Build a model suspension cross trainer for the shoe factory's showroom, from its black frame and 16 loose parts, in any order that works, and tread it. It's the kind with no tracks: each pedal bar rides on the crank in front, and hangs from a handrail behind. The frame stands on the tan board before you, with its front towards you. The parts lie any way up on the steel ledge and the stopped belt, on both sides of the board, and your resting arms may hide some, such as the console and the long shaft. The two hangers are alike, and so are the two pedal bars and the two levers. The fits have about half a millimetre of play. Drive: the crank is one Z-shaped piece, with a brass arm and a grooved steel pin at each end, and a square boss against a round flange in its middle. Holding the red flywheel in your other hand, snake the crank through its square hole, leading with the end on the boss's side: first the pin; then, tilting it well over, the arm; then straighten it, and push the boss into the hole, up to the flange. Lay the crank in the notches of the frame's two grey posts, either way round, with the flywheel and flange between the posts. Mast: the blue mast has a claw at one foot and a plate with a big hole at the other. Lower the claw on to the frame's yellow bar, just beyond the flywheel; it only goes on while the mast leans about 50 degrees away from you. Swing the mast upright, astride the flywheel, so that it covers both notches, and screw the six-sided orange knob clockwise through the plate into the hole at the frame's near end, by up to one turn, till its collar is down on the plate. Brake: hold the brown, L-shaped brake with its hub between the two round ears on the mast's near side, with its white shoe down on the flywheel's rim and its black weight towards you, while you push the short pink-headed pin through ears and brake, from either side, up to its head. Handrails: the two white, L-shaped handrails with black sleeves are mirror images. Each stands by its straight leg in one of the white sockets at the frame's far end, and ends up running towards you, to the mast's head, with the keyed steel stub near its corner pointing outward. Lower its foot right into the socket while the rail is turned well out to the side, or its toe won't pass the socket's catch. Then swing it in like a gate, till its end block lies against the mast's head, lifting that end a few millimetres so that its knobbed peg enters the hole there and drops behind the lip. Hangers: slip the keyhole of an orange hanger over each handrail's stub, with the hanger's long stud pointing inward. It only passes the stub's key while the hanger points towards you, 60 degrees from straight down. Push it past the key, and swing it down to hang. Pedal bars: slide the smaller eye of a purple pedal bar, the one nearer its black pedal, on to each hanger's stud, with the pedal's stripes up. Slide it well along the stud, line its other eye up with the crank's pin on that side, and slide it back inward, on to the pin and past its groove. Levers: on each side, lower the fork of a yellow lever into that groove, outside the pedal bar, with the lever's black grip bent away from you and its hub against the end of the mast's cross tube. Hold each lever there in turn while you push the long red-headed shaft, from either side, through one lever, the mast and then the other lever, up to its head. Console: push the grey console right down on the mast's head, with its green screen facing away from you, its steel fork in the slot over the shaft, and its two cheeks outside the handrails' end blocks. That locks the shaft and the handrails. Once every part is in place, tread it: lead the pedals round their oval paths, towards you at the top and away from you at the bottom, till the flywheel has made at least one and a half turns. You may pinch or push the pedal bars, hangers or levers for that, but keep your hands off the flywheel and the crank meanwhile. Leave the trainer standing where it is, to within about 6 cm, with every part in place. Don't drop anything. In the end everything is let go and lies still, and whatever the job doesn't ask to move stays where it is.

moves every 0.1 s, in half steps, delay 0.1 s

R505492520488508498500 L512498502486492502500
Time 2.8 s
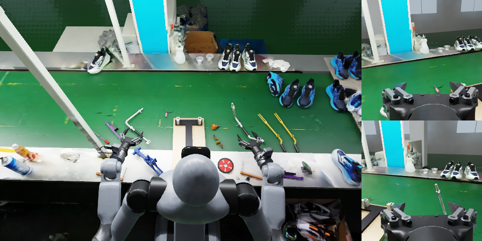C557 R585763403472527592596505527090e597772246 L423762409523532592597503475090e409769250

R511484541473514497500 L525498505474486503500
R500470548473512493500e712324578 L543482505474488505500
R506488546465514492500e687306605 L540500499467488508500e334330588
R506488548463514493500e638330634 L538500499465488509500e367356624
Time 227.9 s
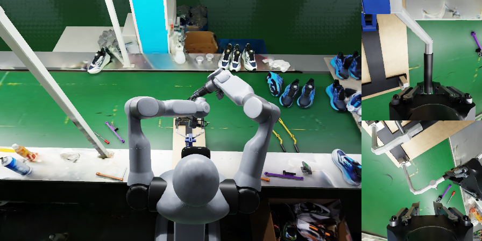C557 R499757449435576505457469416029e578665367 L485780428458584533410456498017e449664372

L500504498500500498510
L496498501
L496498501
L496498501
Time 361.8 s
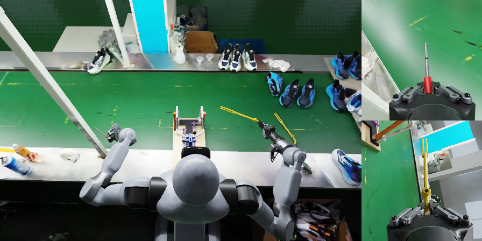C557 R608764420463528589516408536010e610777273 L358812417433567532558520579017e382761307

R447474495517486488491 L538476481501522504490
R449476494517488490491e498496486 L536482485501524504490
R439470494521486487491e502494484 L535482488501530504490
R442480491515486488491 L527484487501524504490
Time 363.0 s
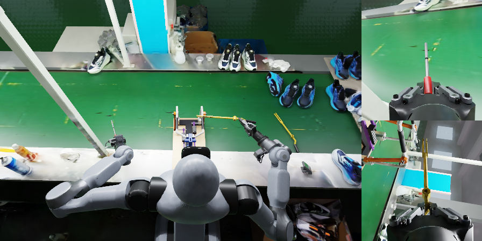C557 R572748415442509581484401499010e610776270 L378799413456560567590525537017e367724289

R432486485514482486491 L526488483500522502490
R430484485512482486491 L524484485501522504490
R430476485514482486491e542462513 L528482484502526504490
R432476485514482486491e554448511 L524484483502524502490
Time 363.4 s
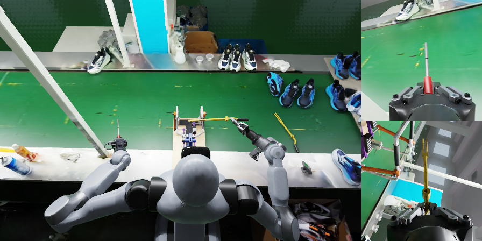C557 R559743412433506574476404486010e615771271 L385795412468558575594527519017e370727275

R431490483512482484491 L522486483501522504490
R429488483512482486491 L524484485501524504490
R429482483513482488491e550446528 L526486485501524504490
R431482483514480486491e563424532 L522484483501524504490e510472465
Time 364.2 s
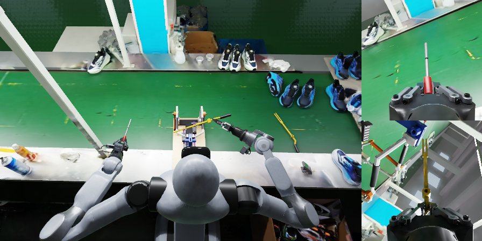C557 R532737405417509556464415461010e632754283 L399788407495555583593532484017e375721258

R448496484510484485491 L518484486502522504490
R445496483510482487491 L516486484501522506490
R435494482516476482491e511474571 L530480482501532506490
R456494487510482487491e513466553 L515488488501520504490
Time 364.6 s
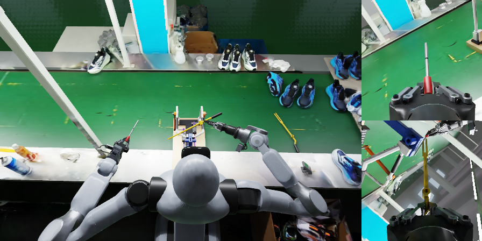C557 R520736401412515544462423448010e638744294 L407783405512554583587535465017e377718254

R463498491510484485491 L513486488501520506490
R448498486514476480491 L532482482501532506490
R442494485518474480491e483516585 L532476482503536508490
R448494488518474480491e487496584 L530478482503536508490
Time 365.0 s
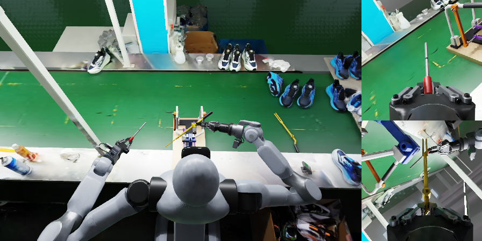C557 R510736398408523532461434436010e637744308 L415779402528553580576539448017e378716252

R454502488515474478491 L530476482501536506490
R459500491515474478491 L532476482501536506490
R465504490515474476491e505406572 L532476484503536508490
R469508492517474476491 L532478484503536508490
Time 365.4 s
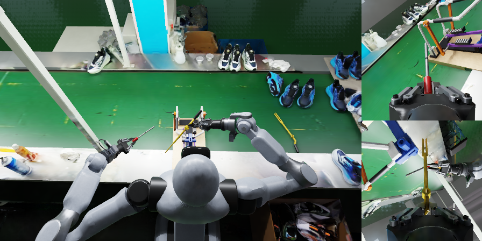C557 R500736394408535516467448422010e635737324 L425774398547553570557542430017e377714254

R471510494517476476491 L534476484503536508490
R473510493515476476491e486402562 L534476484503536508490
R479512495515476474491e481398555 L534474486503536506490
R484514500517476474491 L533474488503536506490
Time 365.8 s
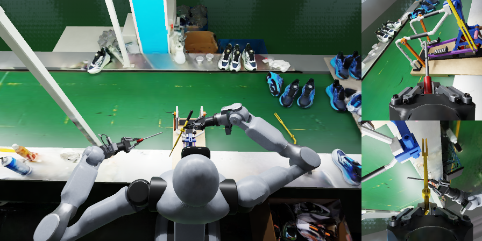C557 R494738391413549504475463411010e633718337 L435769393562555556533546418017e374714260

R486512500517476474491 L535472488503536508490
R488510498515478474491e465410543 L536472485503536508490
R490510499515480476491 L543478490502528504490
R492510501514482480491 L544486496502518502490
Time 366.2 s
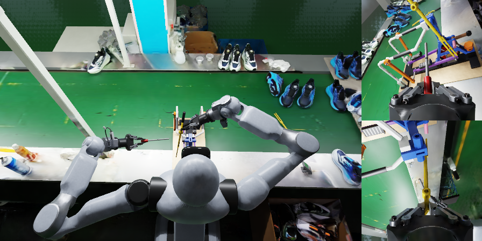C557 R491741390423564495487477404010e627702347 L445764389572557539509548413017e370714269

R492508501510486485491 L541490493502514502490
R500514502505492491491e484452504 L524494495500508502490
R508522501e495460493 L506498499
R512526502501500496491
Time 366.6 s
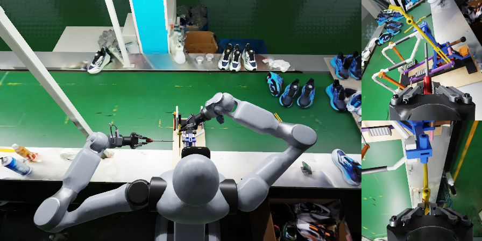C557 R489743389430571492494484402010e622693351 L452762388575557533501549413017e368713274

R510520501 Le501508496
R506514499 Le501508496
R506516501502500498491e495464491
R506518499e493454489 L496502499
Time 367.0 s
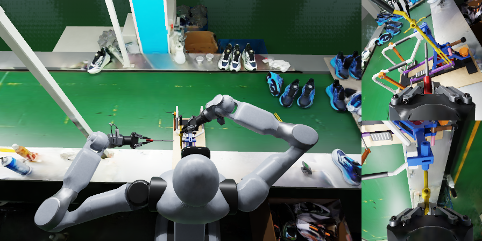C557 R491747389430571493494484401010e622690350 L452762388575557533501549413017e368714275

R510516501501500496491 L496502499
R508512499
R504506499
Re494480497
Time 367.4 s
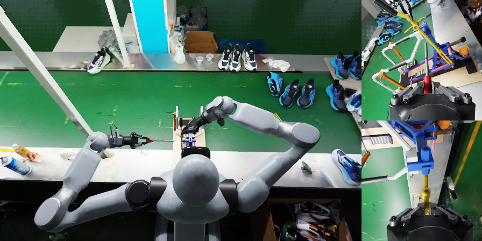C557 R492749388431572493494485401010e622685348 L452762388575558533501549413017e368714274

R502500504e494480497
R502500504
hold
hold
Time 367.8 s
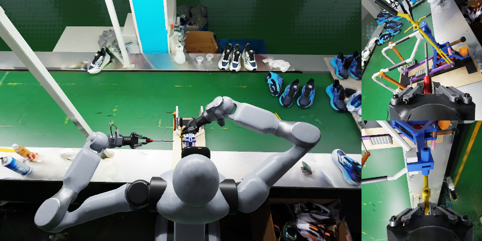C557 R492749388431572493495485401010e621683348 L451762387575558533501549413017e368714274

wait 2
R502502502
R502506502
R502508502
R502510500e491474495
R502510500e489468495
R504510498
R502506498
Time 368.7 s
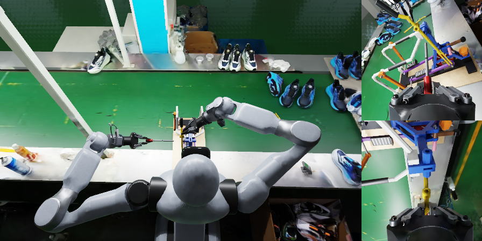C557 R492751389431572493494485401010e620680347 L451762387575558533501549413017e368714274

R499502496
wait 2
R500504498
R500506498
R500506498
R501508496e494480497
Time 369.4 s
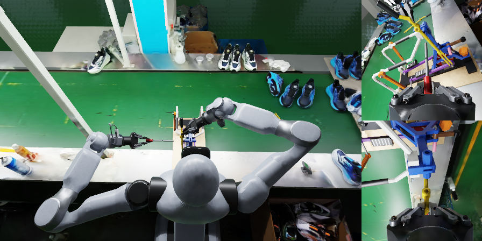C557 R492752389431572493494485401010e620679347 L451762387575558533501549413017e368714274

R501510496e491478495
R502510498
R500508498
R499508496
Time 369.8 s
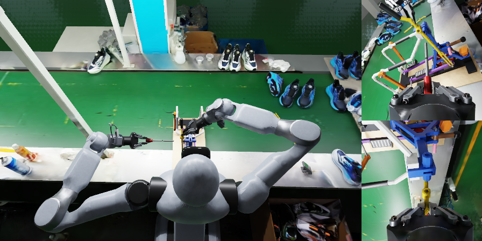C557 R492753389432573493494485401010e619677347 L451762387575558533501549413017e368714274

R499510496
R499512496e494488501
R499512496e492486499
R501510496
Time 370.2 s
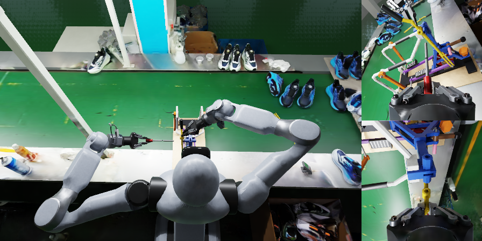C557 R492755388431572493494485401010e618676347 L451762387575558533501549413017e368714274

R502510498
R500510498
R500508498
R502506498
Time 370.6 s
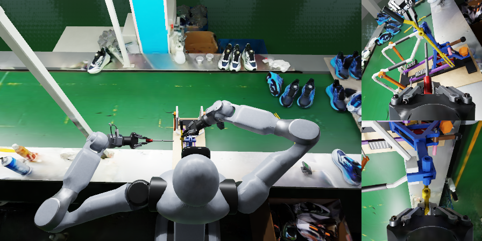C557 R492756388431572493494485401010e618675347 L451762387575558533501549413017e368714274

hold
hold
R502508498
R501514496
R502512498
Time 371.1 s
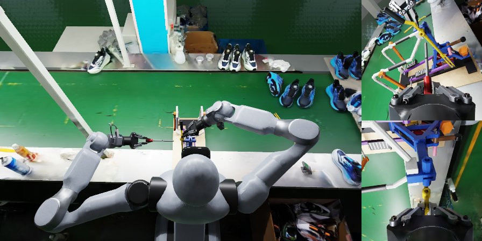C557 R492757388431572493494485401010e618676347 L451762387575558533501549413017e368714274

R502512498
R502514498
R502512498
R504508498
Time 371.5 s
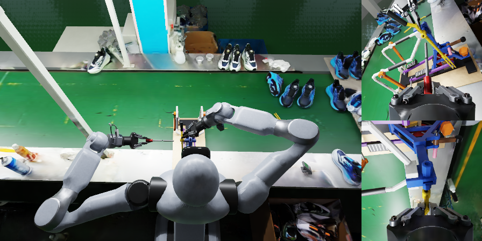C557 R492759387431572493494485401010e618677347 L451762387575558533501549413017e368714274

R504506499500500502491
R504506499
R504506499501500504491
R504504498
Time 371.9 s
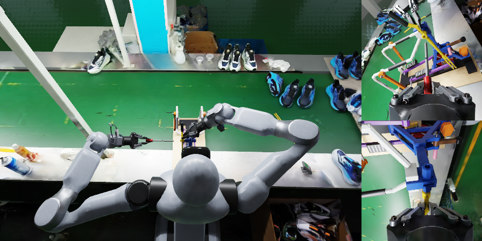C557 R493760387431572493495485401010e619678347 L451762387575558533501549413017e368714274

R502502498
hold
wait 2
L514500502
L525502503
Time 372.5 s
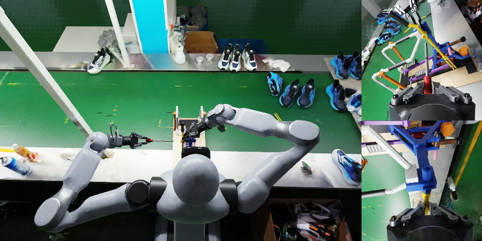C557 R493761387430571493495485401010e620678347 L451762388575558533501549413017e368714274

L524500499
L520500497
L520500499
L522500499
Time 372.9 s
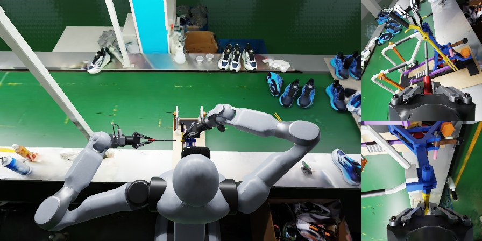C557 R493761387430571493495485401010e620678347 L455762388574558534501549413017e368714276

L520500499
L516500498
L516500498
L514502498
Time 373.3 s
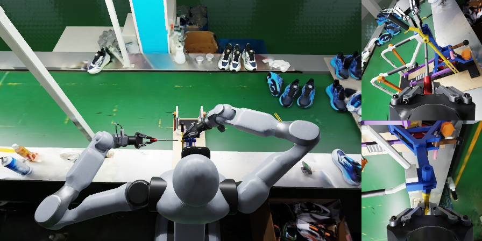C557 R493761387430571493495485401010e620678347 L458762388574558534501549413017e368714277

L514502498
L510500499
L508500497
L506500497
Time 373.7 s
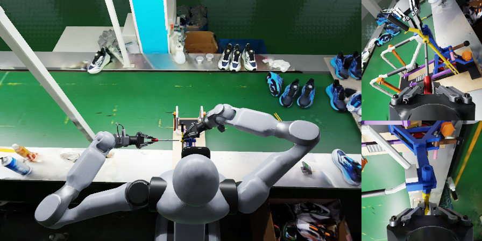C557 R493761387430571493495485401010e620678347 L459762388575558533501549413017e368714278

L504500499
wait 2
L506500499
L508500499
L510500497
L512500498
